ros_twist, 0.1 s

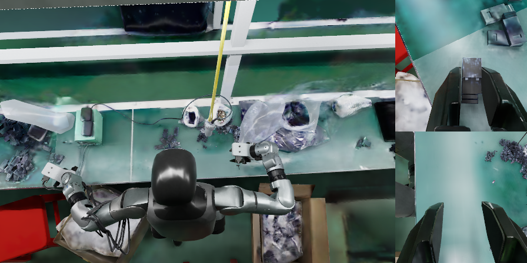R 185 -191 90, 3 66 -75, 100 -5 0, 35. L 135 517 27, 32 62 -72, 89 -45 1, 18. Camera -46 -40 1170, 30 -1 -96, -2 -100 1

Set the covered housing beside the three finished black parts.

right_twist: {linear: {x: 0.000, y: 0.000, z: 0.000}, angular: {x: 0.00, y: 0.00, z: 0.00}}
right_gripper: {position: 0.036}
left_twist: {linear: {x: -0.001, y: 0.008, z: -0.019}, angular: {x: 0.00, y: 0.00, z: 0.00}}
left_gripper: {position: 0.014}
